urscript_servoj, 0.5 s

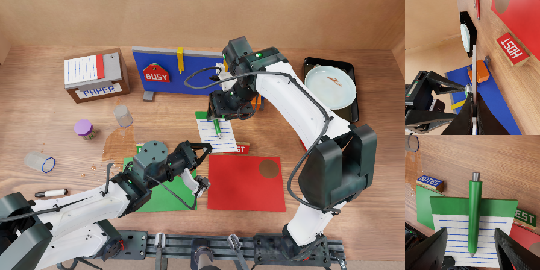R joints 25 105 94 -69 -19 11, 326 -45 178, 3 37 -93, 26 -90 -35, 55. L joints -42 70 17 36 12 106, 236 -13 151, 55 -79 -28, 1 34 -94, 5. Camera -47 1 799, 45 0 -89, 1 -100 1
servoj([0.4397, 1.8250, 1.6405, -1.2025, -0.3278, 0.1869]) # right
rq_move(108) # right
servoj([-0.7392, 1.2287, 0.2965, 0.6315, 0.2080, 1.8445]) # left
rq_move(242) # left

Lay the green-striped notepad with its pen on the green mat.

servoj([0.4547, 1.8265, 1.5799, -1.1681, -0.3201, 0.2227]) # right
rq_move(255) # left
